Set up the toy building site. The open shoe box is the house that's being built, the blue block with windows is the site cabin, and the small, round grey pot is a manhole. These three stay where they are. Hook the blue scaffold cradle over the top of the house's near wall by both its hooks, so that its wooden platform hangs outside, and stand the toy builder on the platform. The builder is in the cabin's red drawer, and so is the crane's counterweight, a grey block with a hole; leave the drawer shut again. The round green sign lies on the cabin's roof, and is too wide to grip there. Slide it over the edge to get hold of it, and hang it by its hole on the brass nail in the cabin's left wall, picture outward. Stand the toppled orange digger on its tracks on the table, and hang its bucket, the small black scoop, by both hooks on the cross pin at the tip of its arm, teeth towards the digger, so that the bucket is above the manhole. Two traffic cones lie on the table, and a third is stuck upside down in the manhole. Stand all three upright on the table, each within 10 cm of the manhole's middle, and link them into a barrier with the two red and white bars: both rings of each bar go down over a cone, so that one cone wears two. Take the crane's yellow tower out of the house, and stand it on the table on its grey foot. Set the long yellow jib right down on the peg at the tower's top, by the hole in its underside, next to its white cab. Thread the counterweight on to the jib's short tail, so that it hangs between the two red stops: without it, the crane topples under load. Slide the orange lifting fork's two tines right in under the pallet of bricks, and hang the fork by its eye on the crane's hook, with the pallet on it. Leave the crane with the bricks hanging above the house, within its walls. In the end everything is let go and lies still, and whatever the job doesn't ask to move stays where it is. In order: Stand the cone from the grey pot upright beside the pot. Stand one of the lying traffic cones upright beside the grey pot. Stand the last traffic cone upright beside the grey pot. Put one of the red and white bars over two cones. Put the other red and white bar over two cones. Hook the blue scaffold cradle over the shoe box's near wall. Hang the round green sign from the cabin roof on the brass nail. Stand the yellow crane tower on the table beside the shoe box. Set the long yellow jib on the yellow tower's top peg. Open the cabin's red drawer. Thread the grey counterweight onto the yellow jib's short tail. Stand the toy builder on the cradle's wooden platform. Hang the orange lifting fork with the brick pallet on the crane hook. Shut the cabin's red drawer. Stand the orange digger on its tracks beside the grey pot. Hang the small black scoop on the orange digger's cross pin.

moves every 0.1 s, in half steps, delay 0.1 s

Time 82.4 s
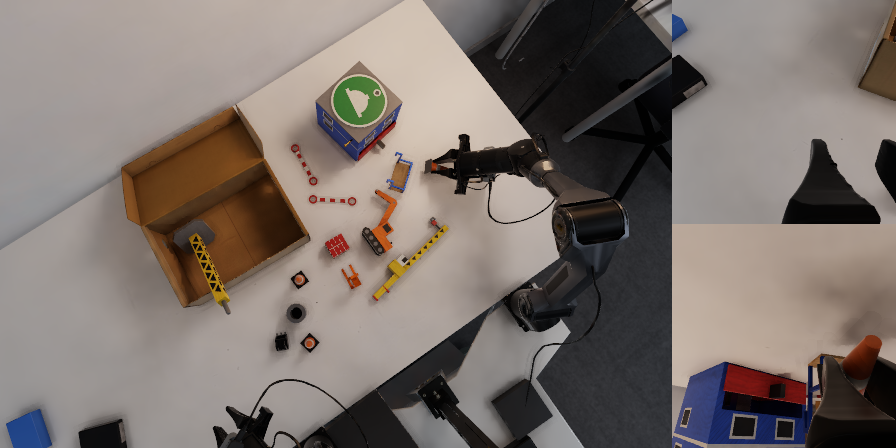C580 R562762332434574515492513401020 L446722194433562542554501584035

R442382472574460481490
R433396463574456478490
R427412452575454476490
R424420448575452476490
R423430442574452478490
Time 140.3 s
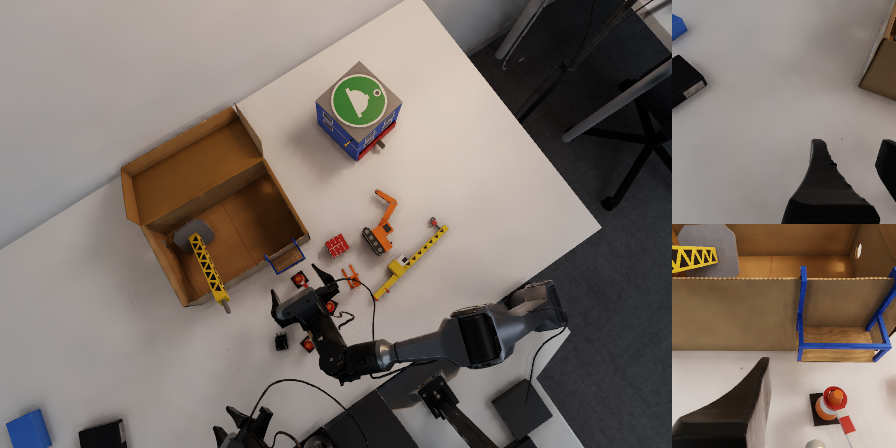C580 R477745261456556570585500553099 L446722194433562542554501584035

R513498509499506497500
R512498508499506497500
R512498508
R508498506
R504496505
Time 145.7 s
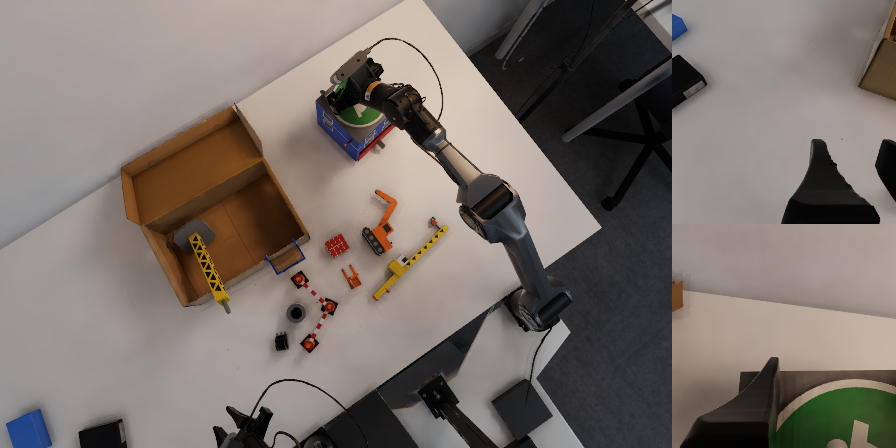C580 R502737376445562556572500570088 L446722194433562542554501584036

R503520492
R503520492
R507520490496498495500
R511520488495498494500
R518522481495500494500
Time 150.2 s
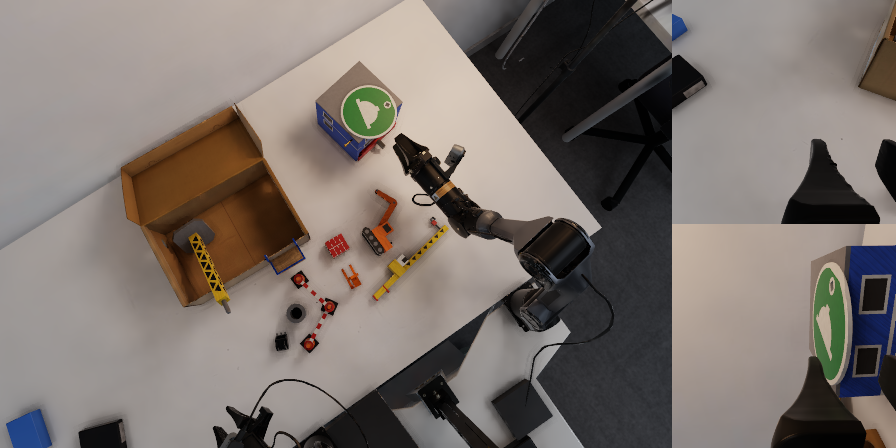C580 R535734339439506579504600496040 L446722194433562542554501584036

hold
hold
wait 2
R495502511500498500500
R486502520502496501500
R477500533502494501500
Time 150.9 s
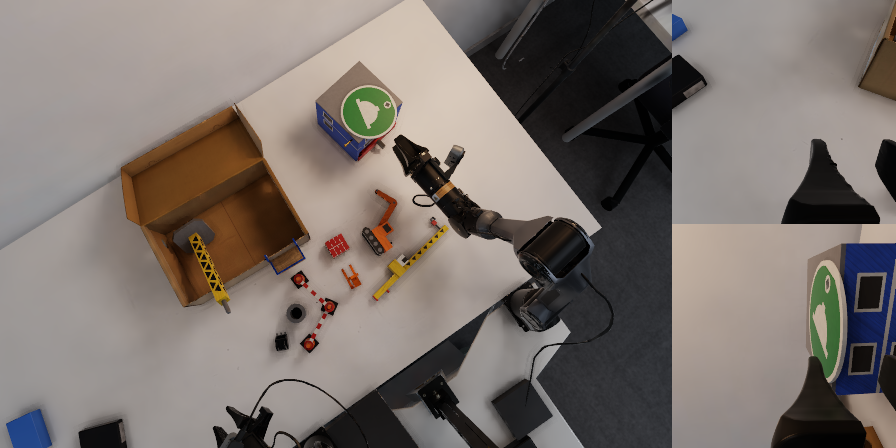C580 R535735339438507578504600495040 L446722194433562542554501584036

R474494538
R475494536
R483498525
R485500521
R486498520
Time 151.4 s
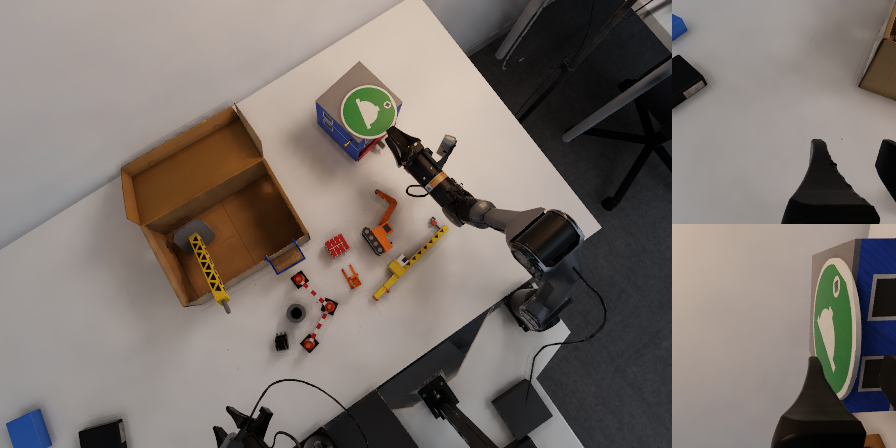C580 R531735344436505576504600496040 L446722194433562542554501584036

R486496520
R486496520
R487498518
R487498518
R487498518
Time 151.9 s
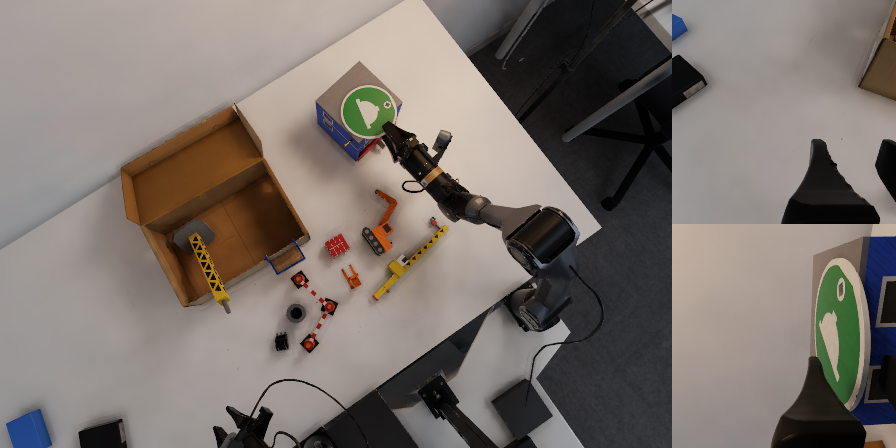C580 R528735347436505576504600496040 L446722194433562542554501584036

R491496513
R494496508
R495496507500500500478
R497496505500500500478
R497496505500500500489
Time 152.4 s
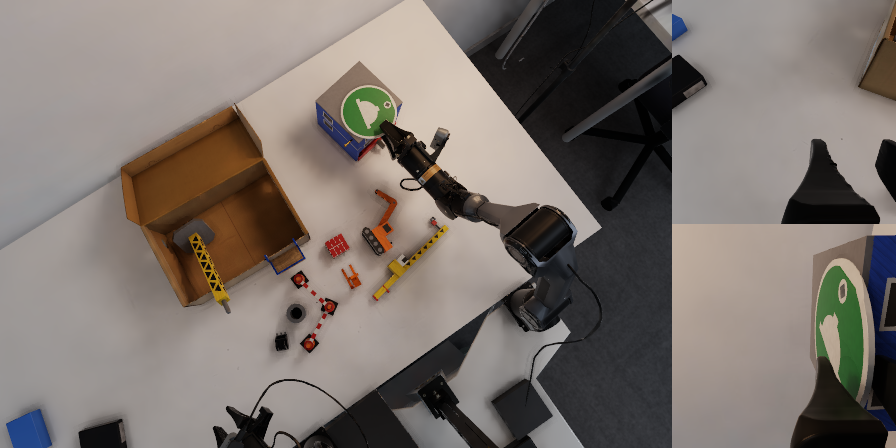C580 R527736348436506576504600496024 L446722194433562542554501584036

R497496505
R497496505
R499498504
R501500503500500500482
R502500501500500500482
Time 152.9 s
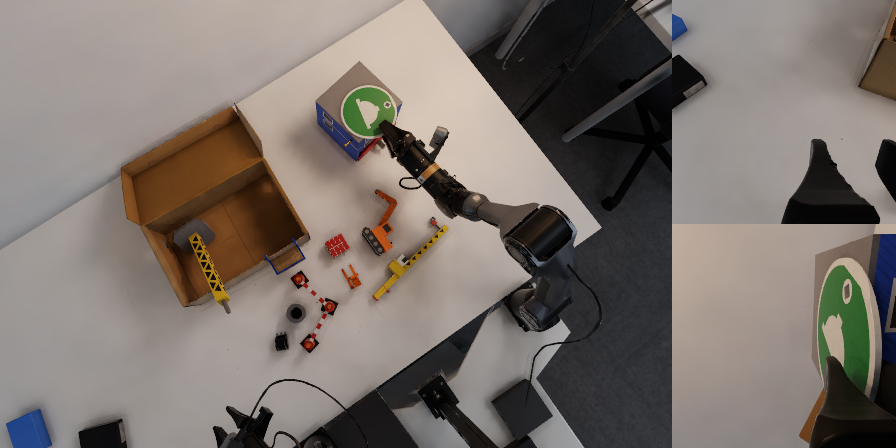C580 R527735348436505576504600496012 L446722194433562542554501584036

R502500501500500500495
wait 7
R506490495
R511480491
R513444485510500500497
R510408478520500499497
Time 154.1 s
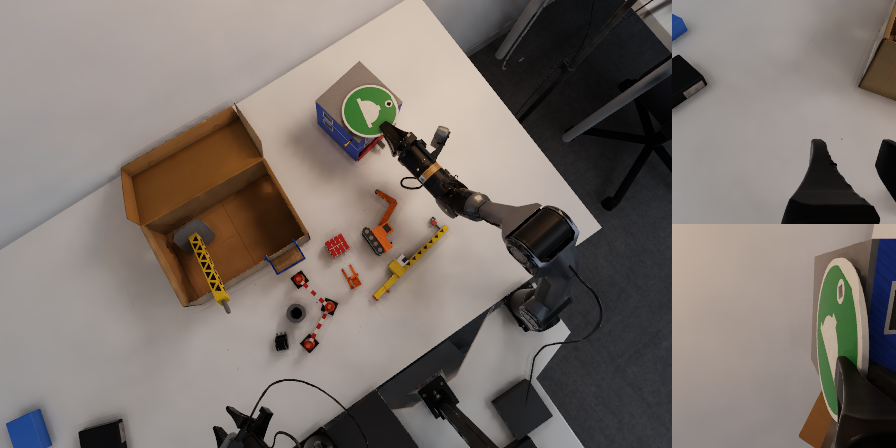C580 R528734348436506576504600495004 L446722194433562542554501584036

R497370476536500493497
R486350478550502488497
R475344473559504478497
R468338468565506472497
R465352463569510463497
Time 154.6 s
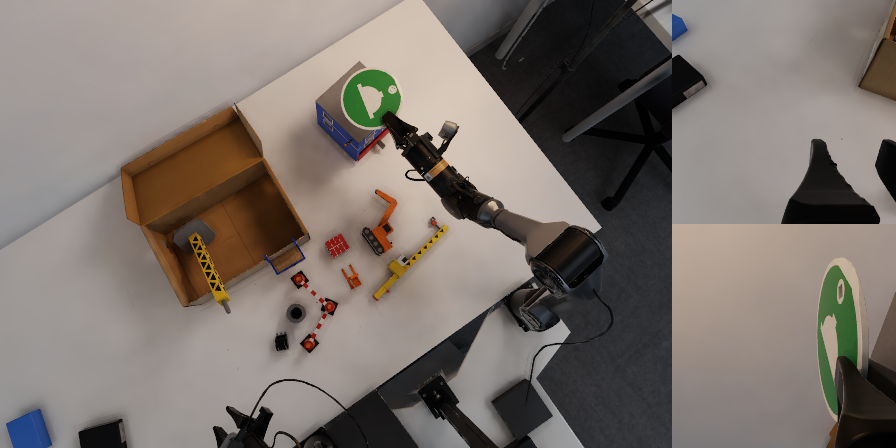C580 R526711345435492576514596522004 L446722194433562542554501584036

R462366459570514456497
R458404456566514446497
R455434456561516440497
R450484460551512433497
R446522462545510429497
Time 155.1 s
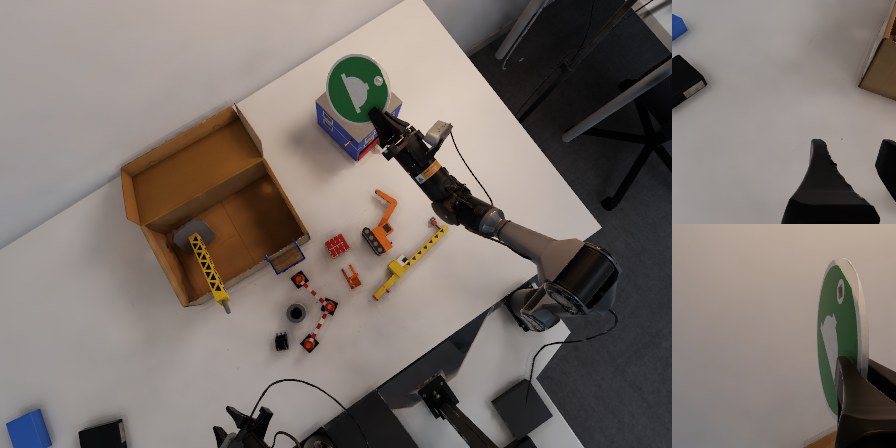C580 R517692338434482573547566558004 L446722194433562542554501584036

R448568469533506428497
R449600472525504429497
R458630476514500434497
R469644478507498441497
R483650479500496447497
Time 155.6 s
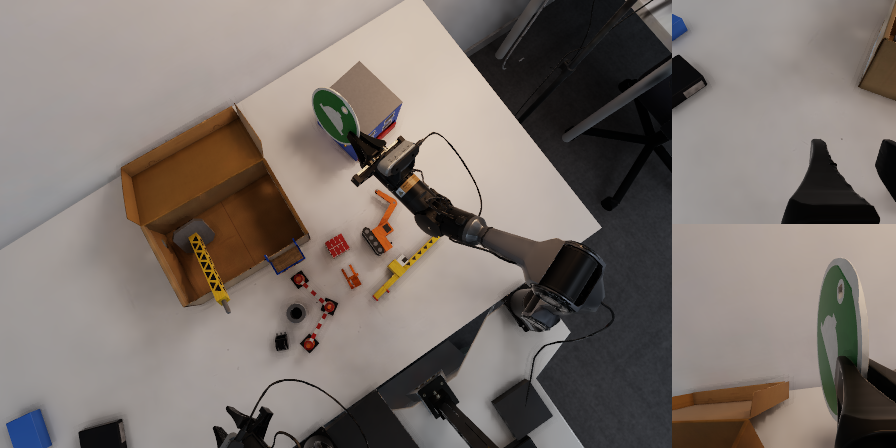C580 R508709332430501572570524567004 L446722194433562542554501584036

R492654477495496451497
R503650475492496455497
R511644474491496460497
R519612484492496470497
R521582490493498478497
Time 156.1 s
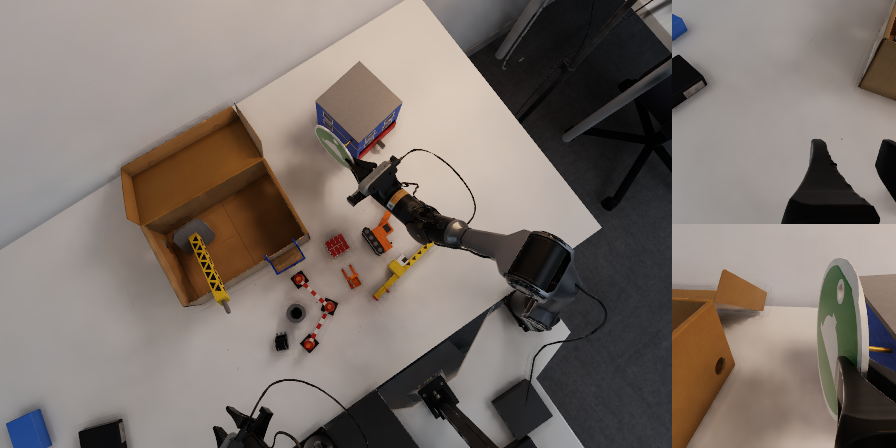C580 R508741328433528569572503569004 L446722194433562542554501584036

R519540501498498489497
R515514506
R509502504
R504498501
hold
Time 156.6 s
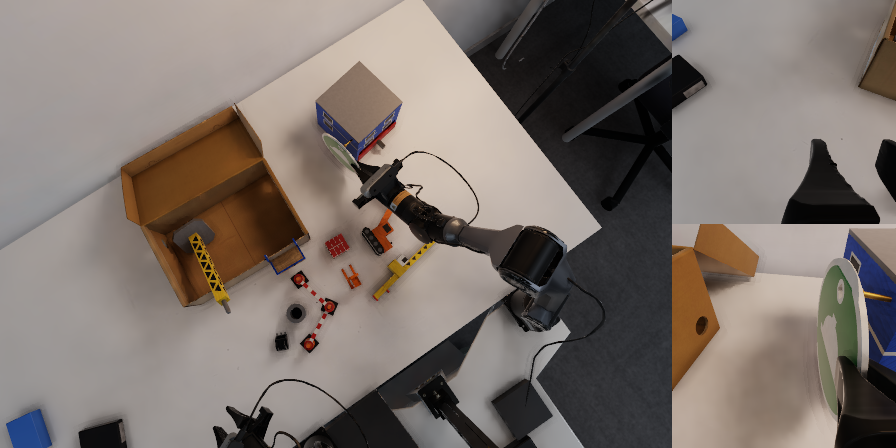C580 R511748329435534568572499570004 L446722194433562542554501584036

R501498496
R501498496
R501498496
R499498497
R499496497
R498494499
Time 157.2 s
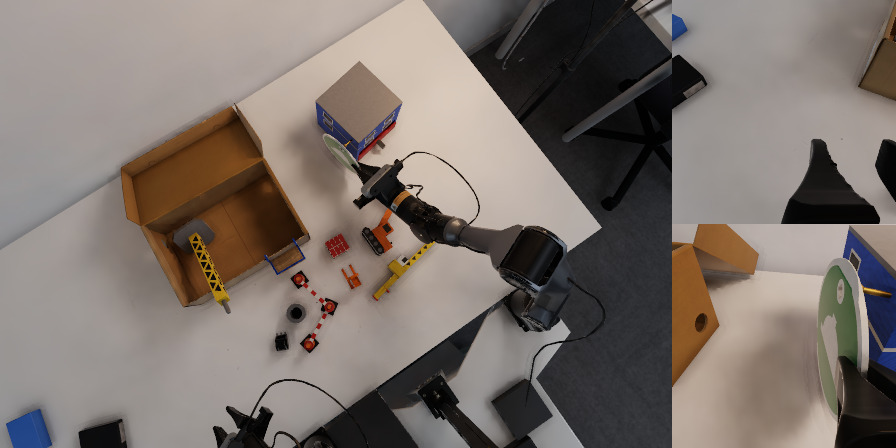C580 R512749329435535567572499570004 L446722194433562542554501584036

R498494499
R498494499
R498496499
R498496499
hold
hold
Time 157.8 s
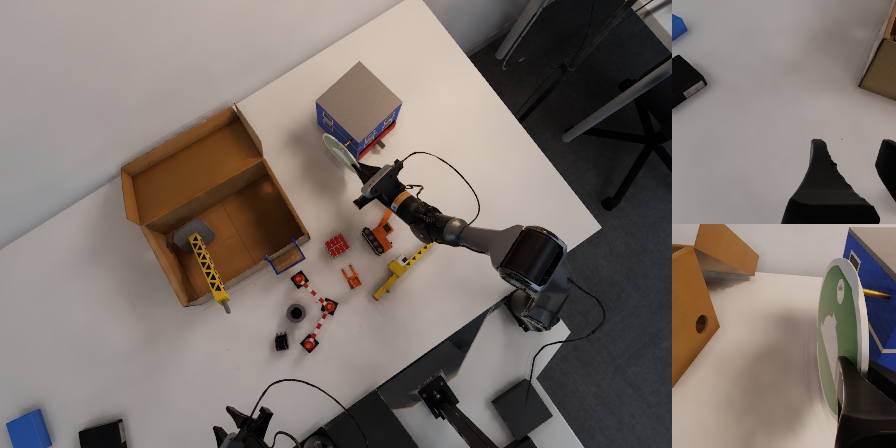C580 R512748328434534568571499570004 L446722194433562542554501584036

R500498500501502503497
R502500501501502506497
hold
R505502503
R507506507
R512506511
R512506511
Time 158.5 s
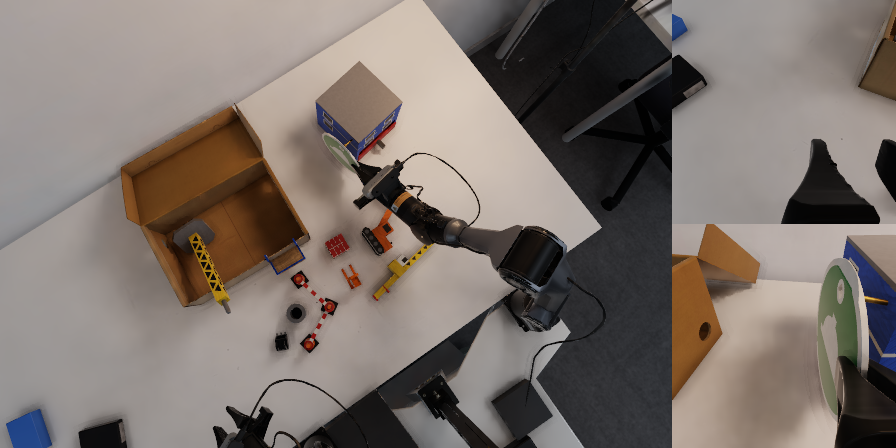C580 R512747328434531568572500570004 L446722194433562542554501584036

R514506512
R511504512
R509504511
R509502508
R509502508
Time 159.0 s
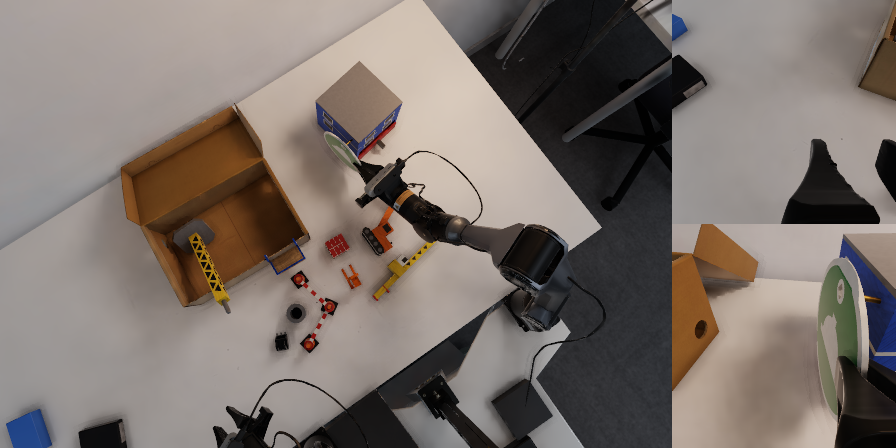C580 R513748329433532568571500570004 L446722194433562542554501584036

R509504508
R509504508
R509502508
R507502507
R507502507
R507502507
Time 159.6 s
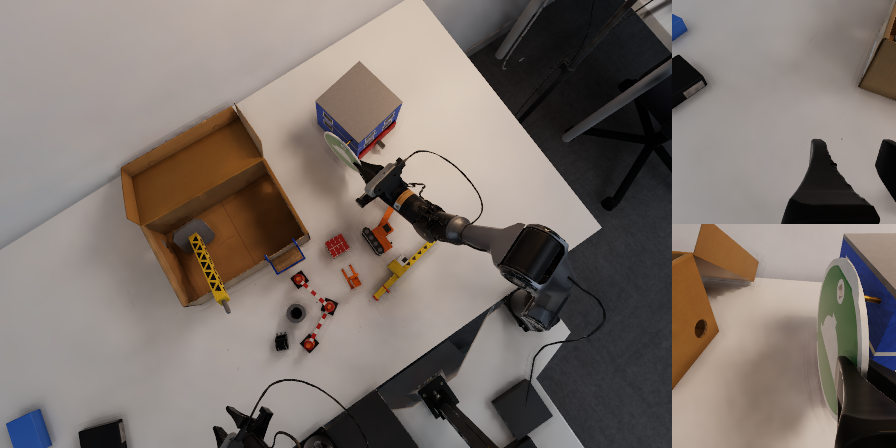C580 R513748329433532567571500570004 L446722194433562542554501584036

R505502506
R505502506
R504502505
R504502505
R502500504
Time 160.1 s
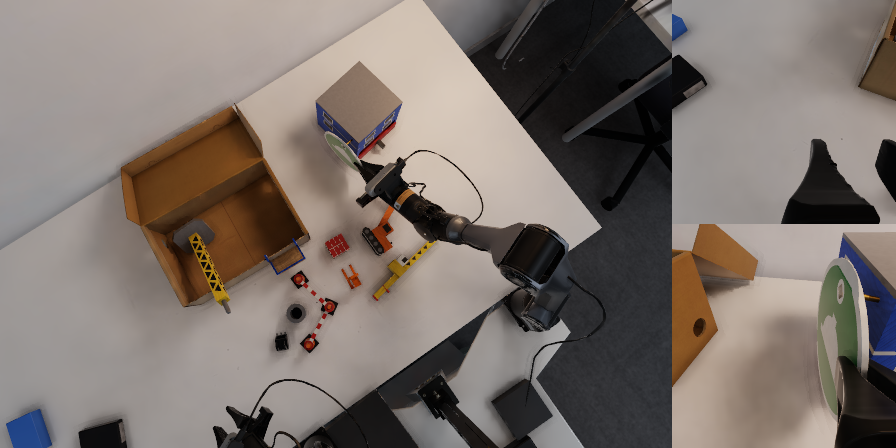C580 R514748330434532568571500570004 L446722194433562542554501584036

R495500497
R490498490
R490498490
R490500490
R491498492
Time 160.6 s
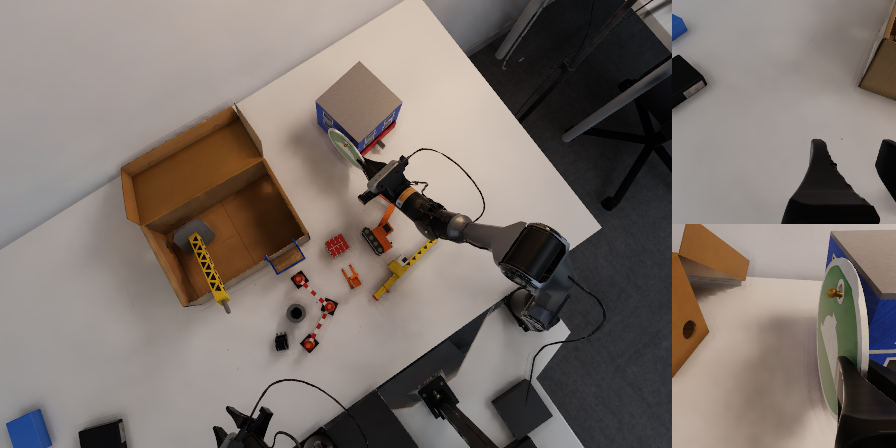C580 R515748331435532569573500569004 L446722194433562542554501584036

R495498497
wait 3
R502500504
R505502506
R510504510498500499497
R514508515
R514512512
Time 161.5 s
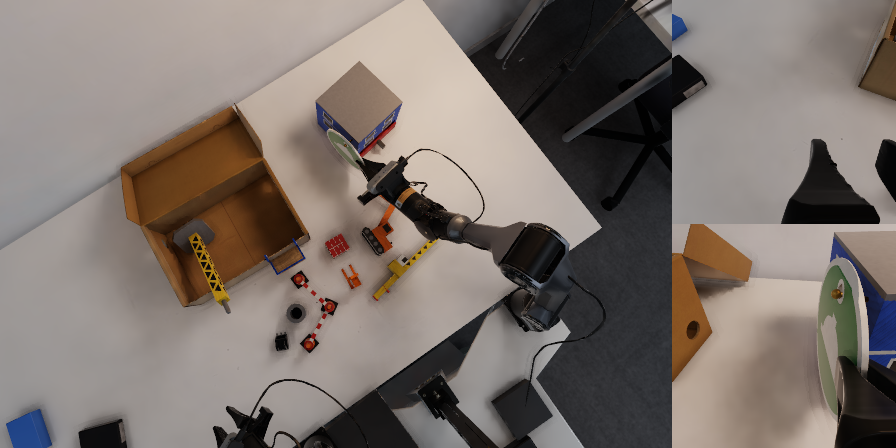C580 R514748331434532568572501569004 L446722194433562542554501584036

R512514511
R510512507
R507510505
R506508502
R504508501
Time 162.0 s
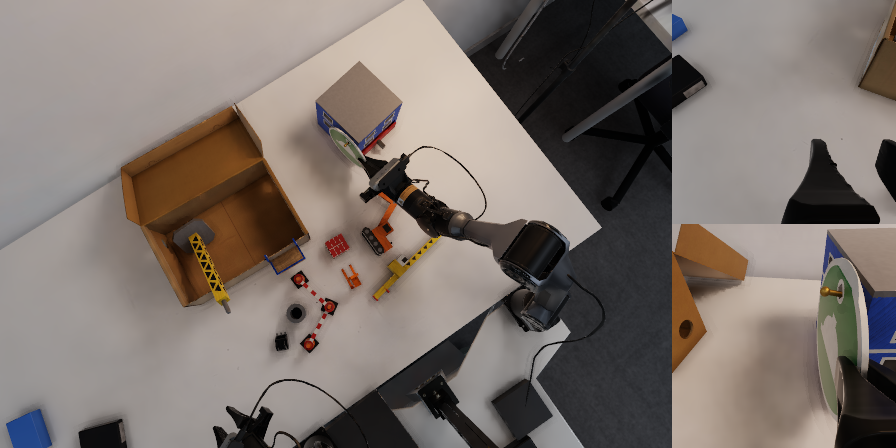C580 R515749333434532568572501569004 L446722194433562542554501584036

R504508501499500497522
R504508501499500497522
R504508501499500497515
R504508501
R503508499
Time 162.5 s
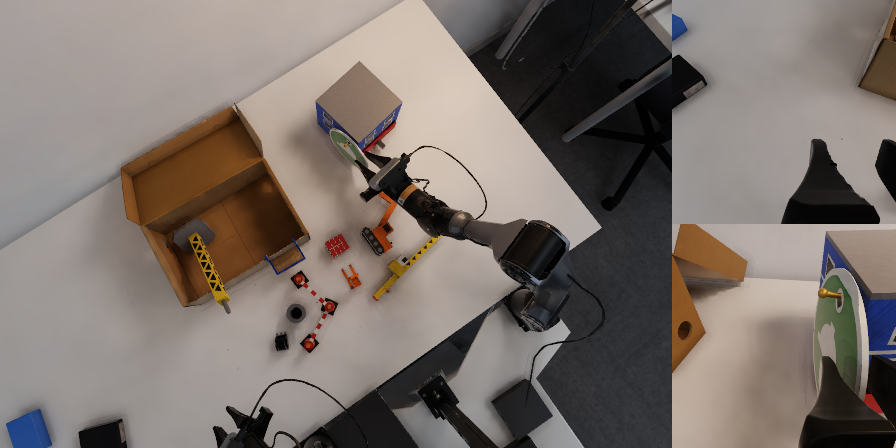C580 R516748333434532568572501569024 L446722194433562542554501584036

R503508499
R501508498
R516500484
R524492473
R527484468
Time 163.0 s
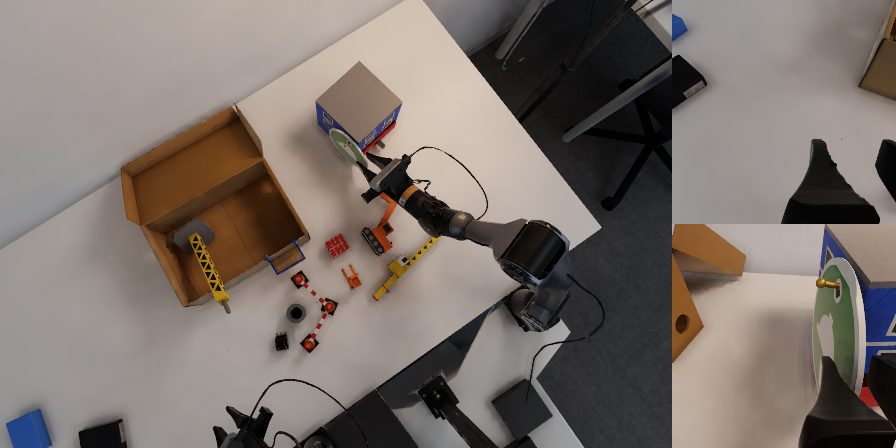C580 R517750332435534568572500569024 L446722194433562542554501584036

R515476479
R510474482
R510476482
R510478482
R509478484
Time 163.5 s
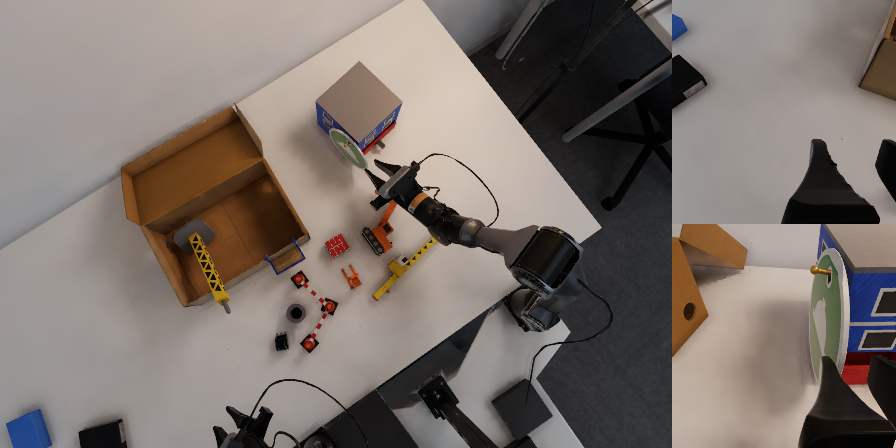C580 R522749327435535567572500569024 L446722194433562542554501584036

R507478486
R507478486
R509480484
R506482487
R503484492
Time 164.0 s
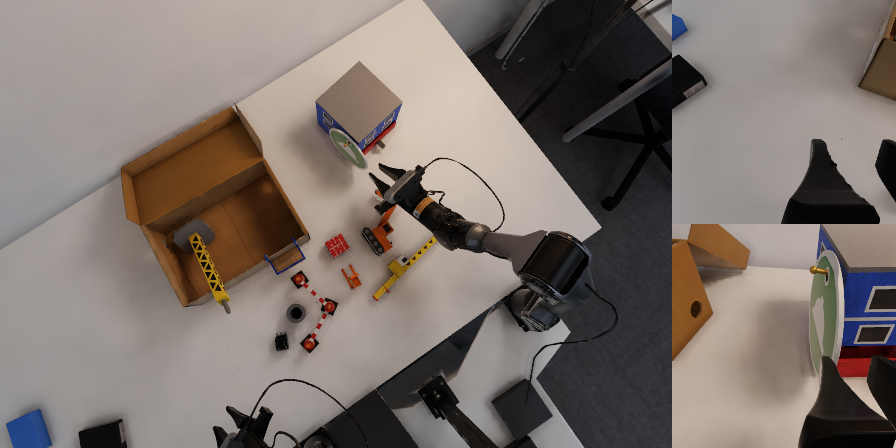C580 R524747325435535567572500570024 L446722194433562542554501584036

R499484497
R498486499
R498486499
R498488499
R498492499
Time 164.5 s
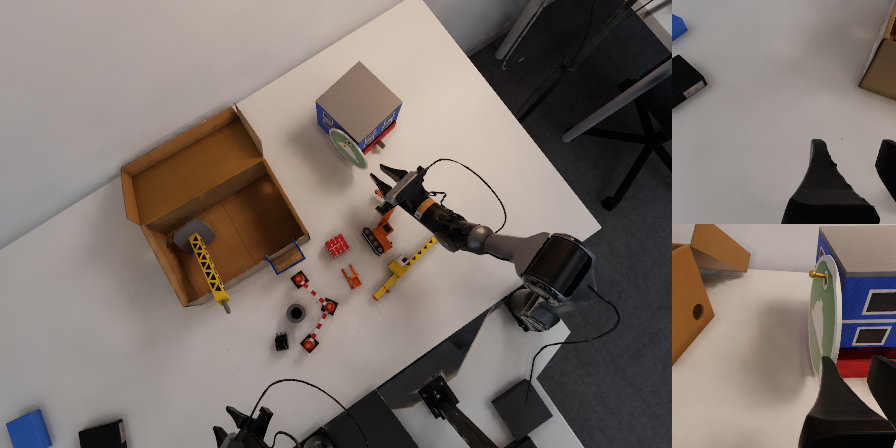C580 R524746324434533568572500569024 L446722194433562542554501584036

hold
hold
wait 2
R485492483504490498507
R472484466508482498507
R445466432518464495511
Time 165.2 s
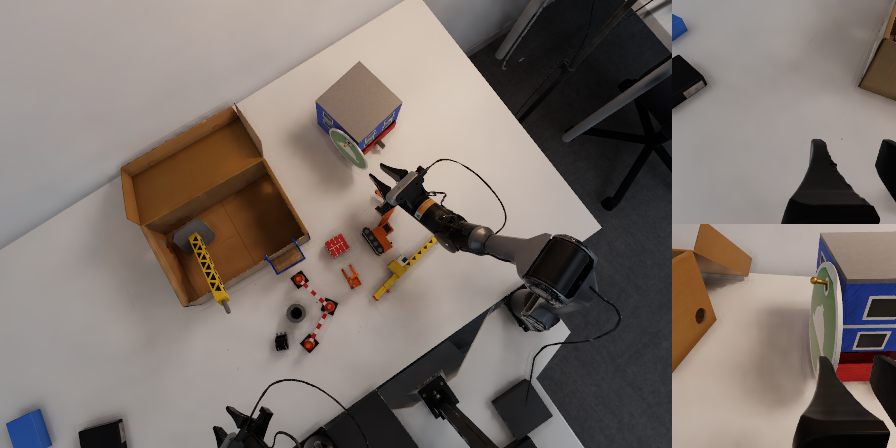C580 R523744323433532567571500570029 L446722194433562542554501584036

R422454405525446493508
R405446388533436491512
R397446382537430492509
R389448386543430491513
R384450390547430491509
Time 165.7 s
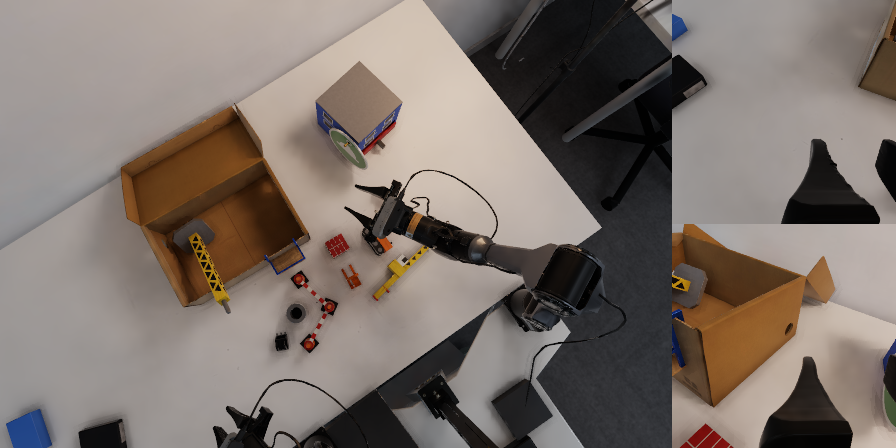C580 R507735304413524543539483590049 L446722194433562542554501584036

R378460396553432493513
R374476401556434493509
R371494406558438494512
R370502410557440495508
R370514410556444500510
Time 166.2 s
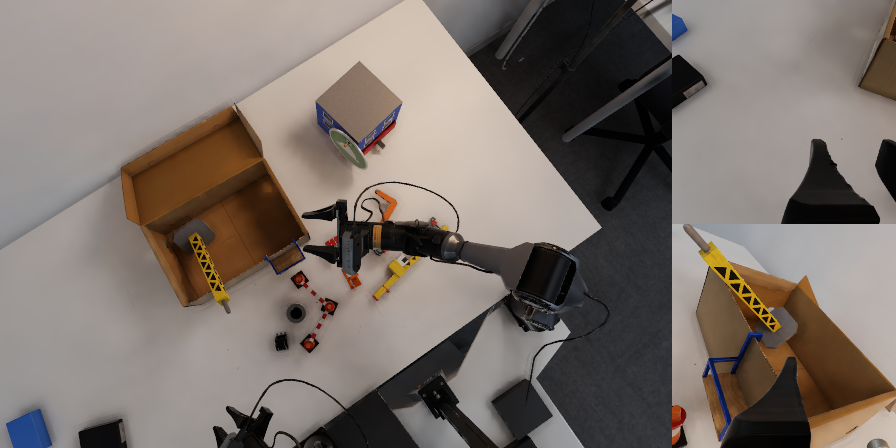C580 R481726283401516504496448585069 L446722194433562542554501584036

R372522407557448503507
R381532401553452505508
R388538398551456506505
R414538416541466507500
R437534437531476504500
